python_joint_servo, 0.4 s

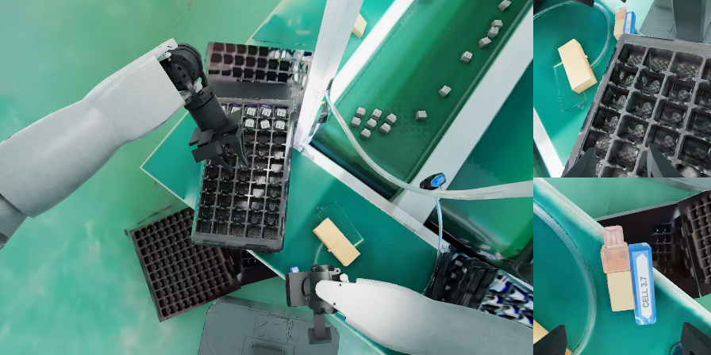R joints -60 -41 98 116 34 23 76, 343 -38 99, -10 0 -100, -24 97 3, 67. L joints 74 45 -91 -74 39 -47 92, 562 164 245, -54 -52 -66, -42 85 -32, 30. Camera 404 68 918, 20 5 -98, 19 -98 -1
right.servo_j([-1.039, -0.710, 1.712, 2.022, 0.598, 0.403, 1.324])
right.gripper.move(0.067)
left.servo_j([1.283, 0.782, -1.585, -1.300, 0.684, -0.817, 1.602])
left.gripper.move(0.030)

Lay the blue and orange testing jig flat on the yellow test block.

right.servo_j([-0.949, -0.687, 1.665, 2.003, 0.705, 0.515, 1.353])
right.gripper.move(0.068)
left.gripper.move(0.031)
